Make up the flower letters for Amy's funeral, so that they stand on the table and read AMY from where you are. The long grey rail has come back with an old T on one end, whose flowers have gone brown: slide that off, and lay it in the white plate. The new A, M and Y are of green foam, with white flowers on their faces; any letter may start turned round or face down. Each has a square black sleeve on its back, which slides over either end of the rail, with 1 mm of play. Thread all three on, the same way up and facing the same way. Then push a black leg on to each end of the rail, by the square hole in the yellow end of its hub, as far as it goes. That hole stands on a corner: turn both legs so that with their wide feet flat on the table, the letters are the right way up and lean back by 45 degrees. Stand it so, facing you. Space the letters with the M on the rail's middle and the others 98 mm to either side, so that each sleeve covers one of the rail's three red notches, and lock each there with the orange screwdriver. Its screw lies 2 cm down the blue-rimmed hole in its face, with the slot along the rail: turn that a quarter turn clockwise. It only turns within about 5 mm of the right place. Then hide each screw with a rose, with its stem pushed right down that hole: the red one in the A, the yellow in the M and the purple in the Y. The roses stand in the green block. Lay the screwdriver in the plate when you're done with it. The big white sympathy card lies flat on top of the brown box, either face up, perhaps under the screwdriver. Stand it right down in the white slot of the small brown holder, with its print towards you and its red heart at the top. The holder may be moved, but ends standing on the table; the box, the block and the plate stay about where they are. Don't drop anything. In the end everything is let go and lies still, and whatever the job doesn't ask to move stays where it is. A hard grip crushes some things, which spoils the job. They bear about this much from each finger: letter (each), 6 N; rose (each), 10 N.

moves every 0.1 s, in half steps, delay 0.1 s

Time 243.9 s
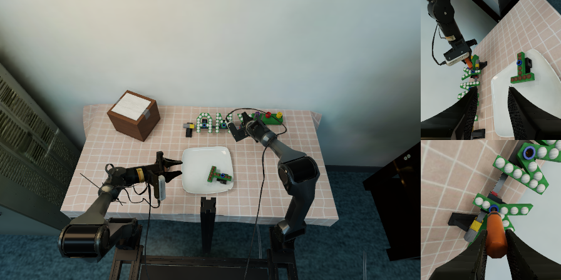C557 R550728414504578563464443574020 L479707351587531539499580440034

R496506498499600585490
R496506498500600586490
R496508496500600586490
R494508497499600588490
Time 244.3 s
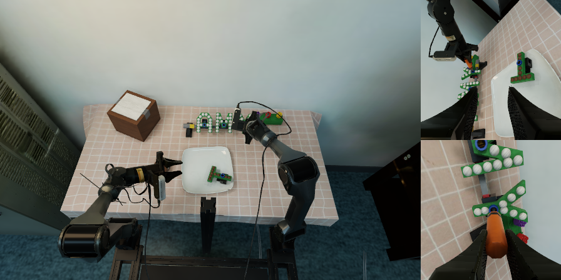C557 R550729412504579561544444570020 L479707351587531539499580440034

R494508497499590579490
R494508497501580569490
R497506497500540535490
R497504497500504506490
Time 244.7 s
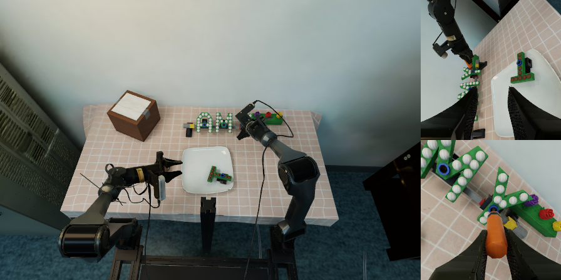C557 R550730411503580561581463545020 L479707351587531539499580440034

R497500494499480487490
R498496491499476484490
R498488483501484489490
R498480477502492496490
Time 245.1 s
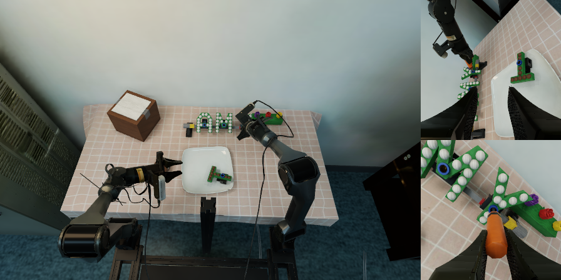C557 R550730411503580560573457553020 L479707351587531539499580440034

R497484481
R495490488
R492492494
R490492495
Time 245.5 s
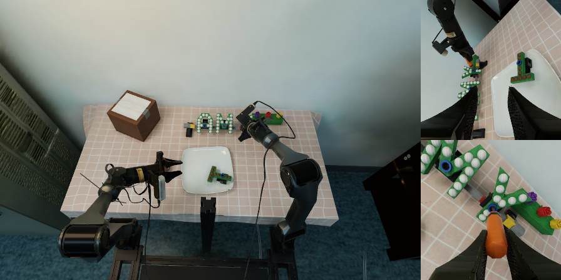C557 R551728409503580560573457553020 L479707351587531539499580440034

R490492495
R492492497
R493492498
R494494500
R494498500
R494498500
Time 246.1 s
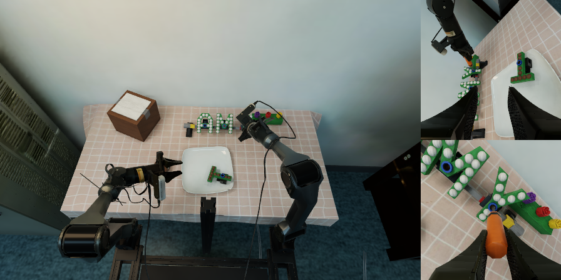C557 R551727408503579561573457553020 L479707351587531539499580440034

R496500501
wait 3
R497494494
R498488489
R498482486
R499480484
R502488487
R502496493
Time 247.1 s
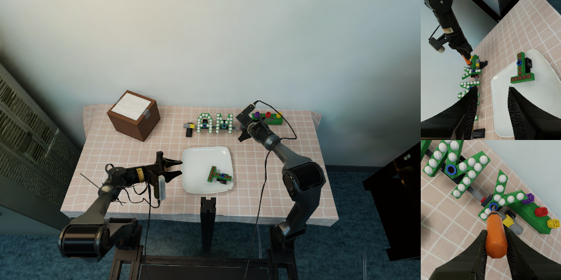C557 R550724406502579562573457553020 L479707351587531539499580440034

R503500497
R503502497
R503502497
hold
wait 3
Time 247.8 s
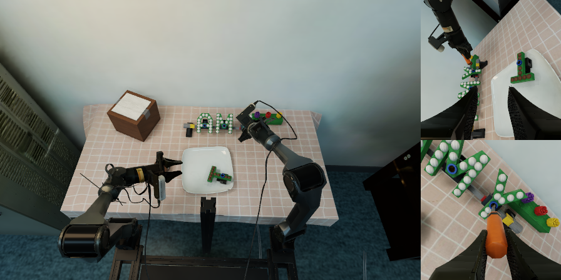C557 R550724406502579561573457554020 L479707351587531539499580440034

hold
R507500493506484486490
R513500485510470472490
R518500487512444451490
R517496492513424434490
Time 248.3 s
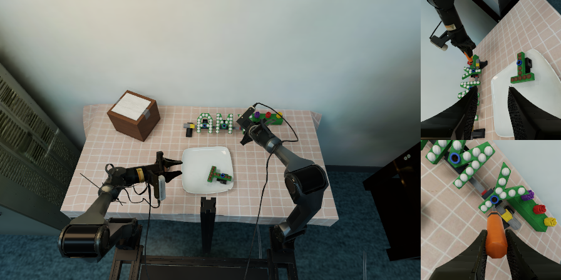C557 R553725403504578563553445565020 L479707351587531539499580440034

R513494499509412424490
R514494503507408418490
R512498510503418427490
R511504515503428435490
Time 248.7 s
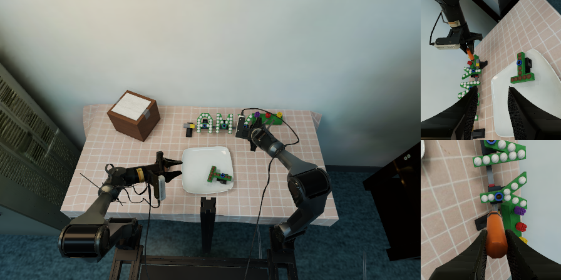C557 R555724403504576565497435576020 L479707351587531539499580440034

R506512522503450456490
R503520527503468473490
R501528531502484487490
R500530533502492493490
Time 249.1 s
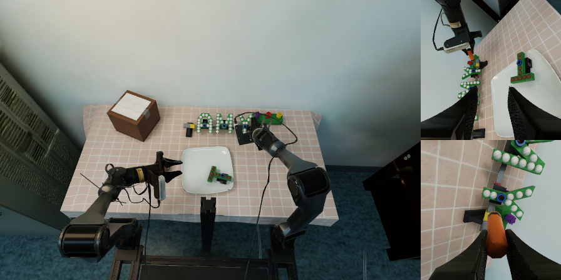C557 R556727406504575566468438572020 L479707351587531539499580440034

R499518528503496497490
R498506521
R498500515
R498498513
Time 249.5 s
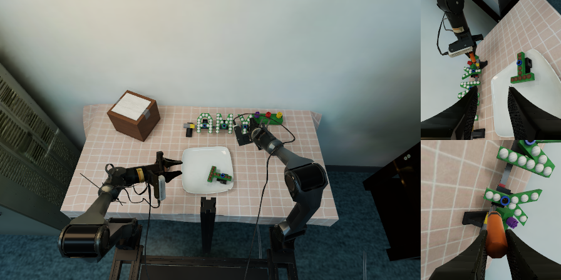C557 R556729407504575566466439571020 L479707351587531539499580440034

R498500513
R498500513
R498500510
R500500506
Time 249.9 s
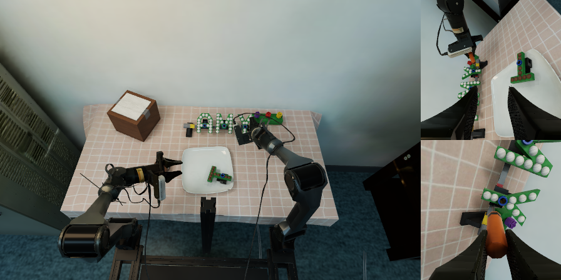C557 R555729408503574567466438571020 L479707351587531539499580440034

hold
hold
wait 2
R494502500500496503490
R486502499500494506490
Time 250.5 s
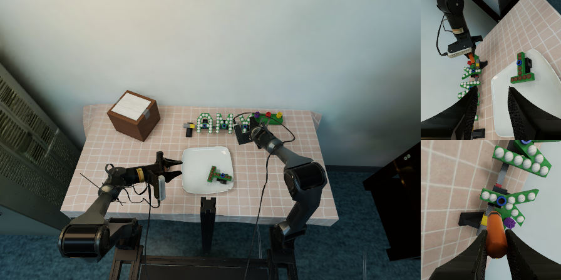C557 R555728409502574567466437570020 L479707351587531539499580440034

R487502498500496506490
R492502497
R494504497
R496502498
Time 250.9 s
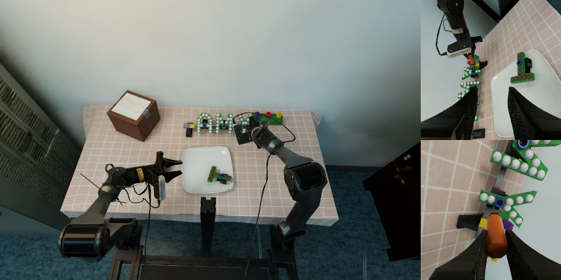C557 R554728409501574567466437570020 L479707351587531539499580440034

R496502498
R497502497
R497502497
hold
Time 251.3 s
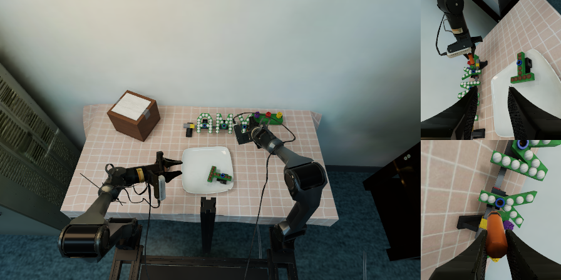C557 R554728409500574567467437570020 L479707351587531539499580440034

hold
hold
R503490486
R510478475
R492466456492508512490
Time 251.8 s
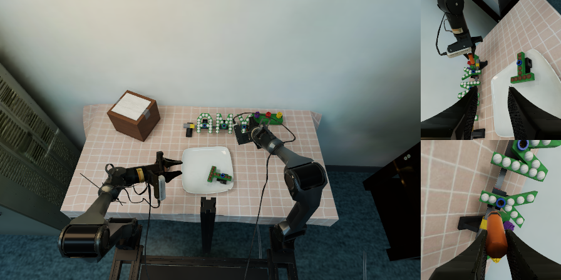C557 R554728408499574567467437570020 L479707351587531539499580440034

R474458445488520525490
R424478434468540554490
R379496429454554577490
R349502424441560586490
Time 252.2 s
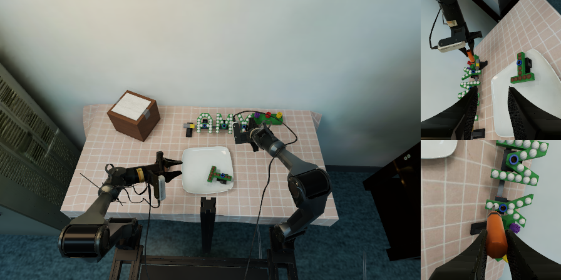C557 R544724399491581558495441581020 L479707351587531539499580440034

R340508416434556585490
R348528414432548573490
R358544416435540565490
R397560434450530546490
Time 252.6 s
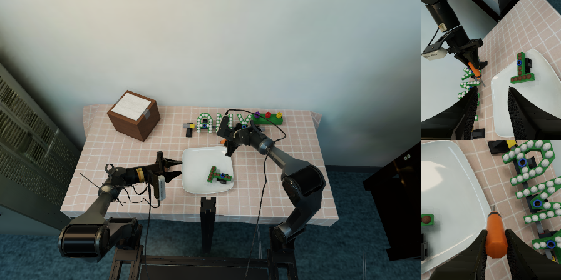C557 R515730384464588533542484589020 L479707351587531539499580440034

R430570453465522530490
R469564472480512513490
R492554483490506507490
R512546481
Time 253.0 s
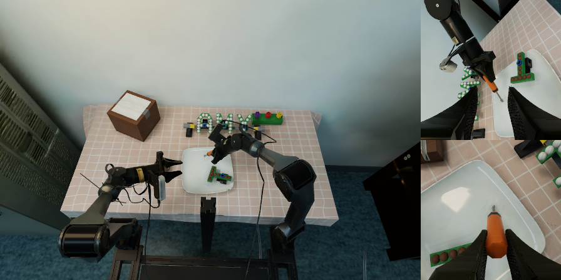C557 R508739378459587525550499586020 L479707351587531539499580440034

R526542479
R532550473
R541562468495498494490
R544576465490498492490
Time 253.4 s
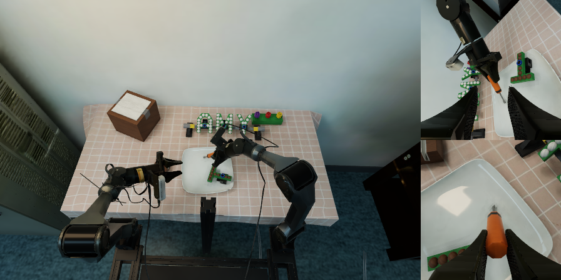C557 R509741378454584530551497586020 L479707351587531539499580440034

R548588464489498491490
R547596465488498490490
R544602465486496488490
R533586468485496489490
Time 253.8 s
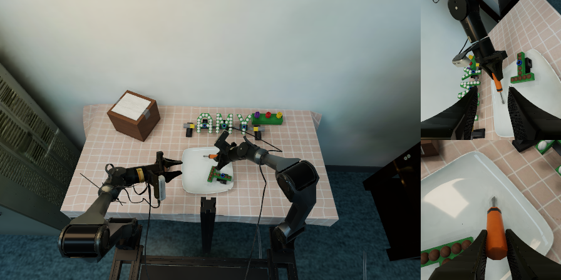C557 R514748377455583532552496585020 L479707351587531539499580440034

R520560468486496491490
R510542472488496492490
R510538472488496492490
R510536472489496494490
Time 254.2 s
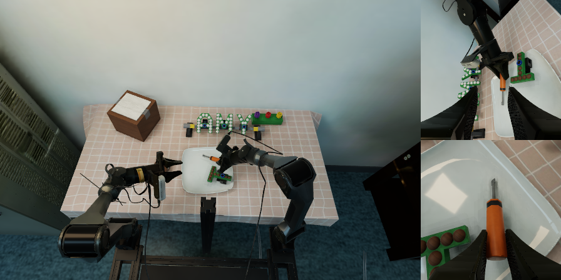C557 R515751376456584531552496585020 L479707351587531539499580440034

R510534472489496494490
R508530476490496495490
R505522479492496497490
R504516483494496497490
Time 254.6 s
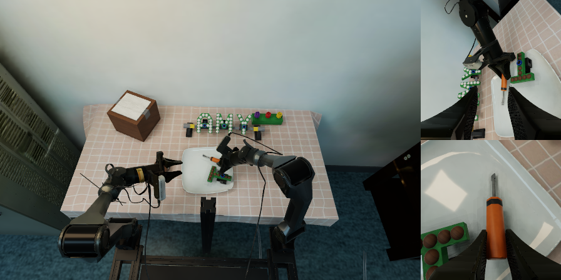C557 R516754375458586529552497585020 L479707351587531539499580440034

R502508487496496498490
R499502493
R497498494
R496496496
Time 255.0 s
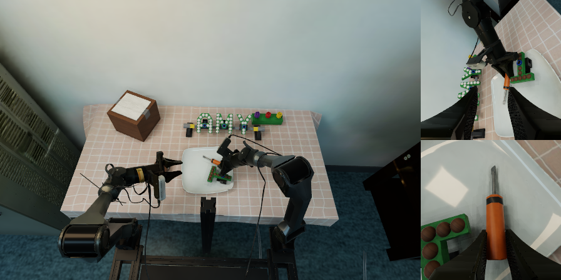C557 R517756374459587528552498585020 L479707351587531539499580440034

R497498497
R497496497
R496496498
R497496500
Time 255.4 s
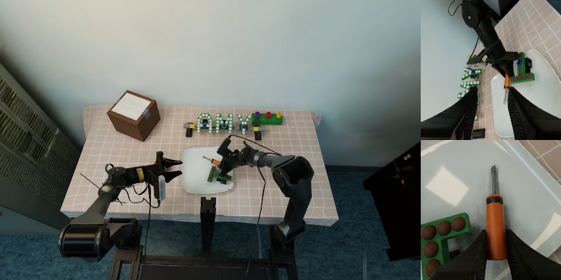C557 R517756373458587527552498586020 L479707351587531539499580440034

R497496500
R497496500
R499498501
R499498501
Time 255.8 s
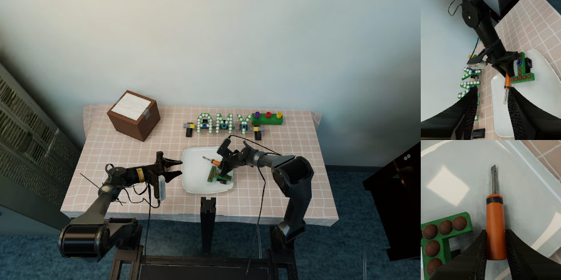C557 R517756373458587526551499586020 L479707351587531539499580440034

R499496501
R499498501501500501517
R499498501501500501517
R498496504501500501513
R496488517504506502500
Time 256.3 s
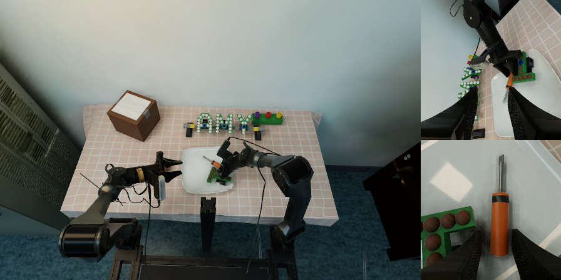C557 R517757370458588523548500588035 L479707351587531539499580440034

R498488518506506503500
R498488518506506503500
R498488515506502500500
R498490513
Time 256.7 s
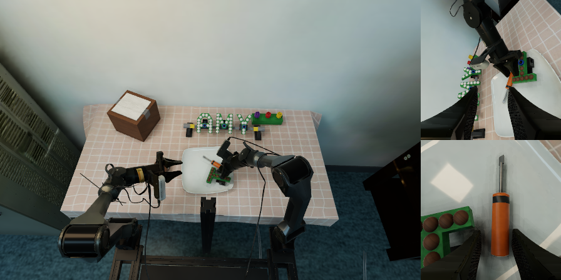C557 R517757371458588523549501587035 L479707351587531539499580440034

R499492511
R511476501
R522458491
R535434485501502501500
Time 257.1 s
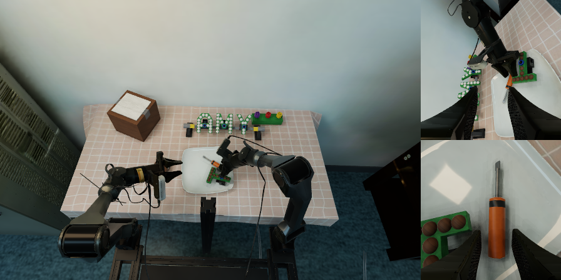C557 R517753372458587526550498586035 L479707351587531539499580440034

R546422479500504500500
R561428525499522501500
R569438573500538500500
R578448613504550502505
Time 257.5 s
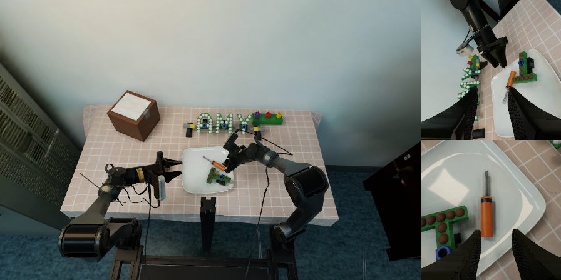C557 R527740379461586533561498579036 L479707351587531539499580440034

R583452630508554503505
R593464629507556505505
R600472625505556506500
R608484621507556505500
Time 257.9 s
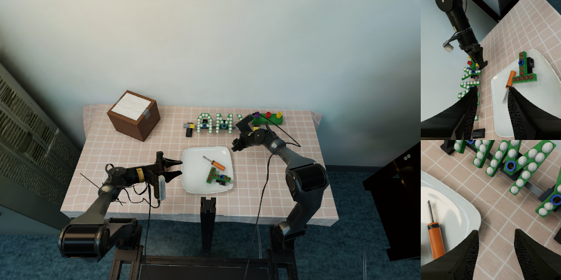C557 R539733399470583547581496559042 L479707351587531539499580440034

R616492619510556505500
R624502615512556508500
R629506612515556508500
R631508602518552508500
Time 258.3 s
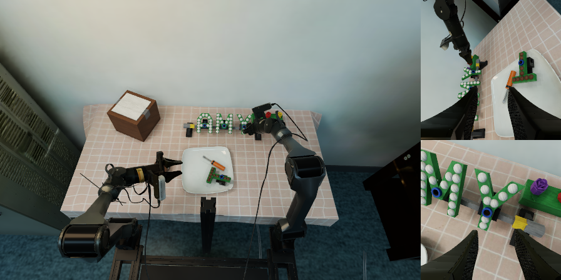C557 R559733418483579559595498530042 L479707351587531539499580440034

R632508594518550508500
R610506573517540506500
R588504555515532505500
R552500531510518502500
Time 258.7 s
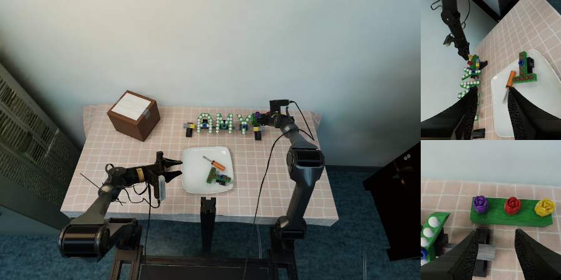C557 R578735431497574568600501504042 L479707351587531539499580440034

R526498517506508500500
R511498509
R508498506
R508498506
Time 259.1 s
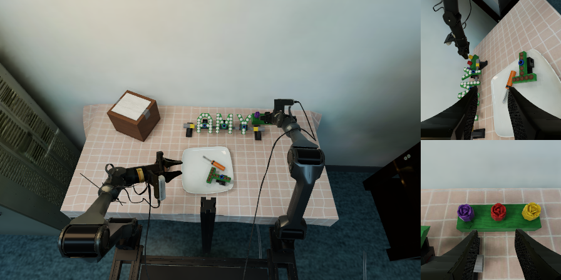C557 R580735432498573568600501502042 L479707351587531539499580440034

R508498506
R507498505
R504498502
hold
hold
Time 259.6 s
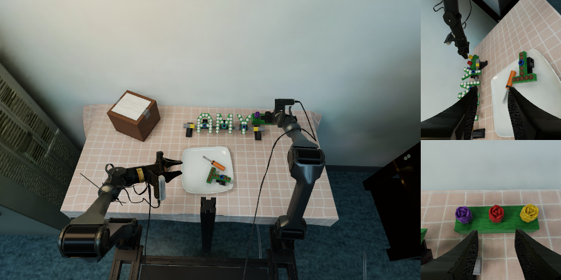C557 R580735433498572569600501502042 L479707351587531539499580440034

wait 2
R502520520501500499500
R502538538503502497500
R503550551504502496500
R500552554
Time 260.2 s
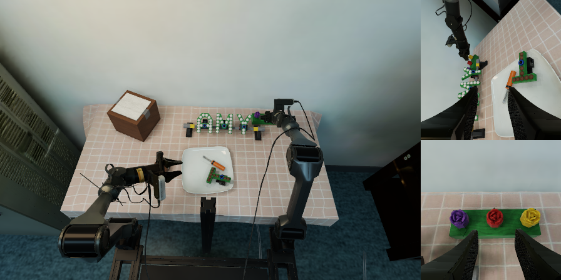C557 R582740438500572570600498501042 L479707351587531539499580440034

R498542548
R495532542
R493522531
R492516524
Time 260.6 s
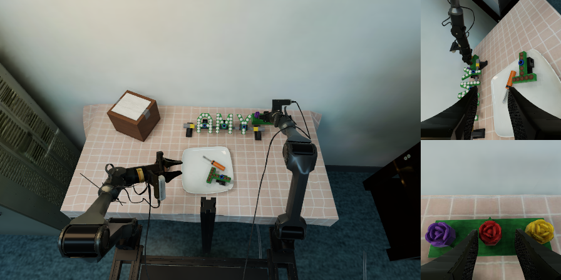C557 R583748445501571570600498501042 L479707351587531539499580440034

R492508512
R491502505
R491498502501500501482
R490498501501500501482
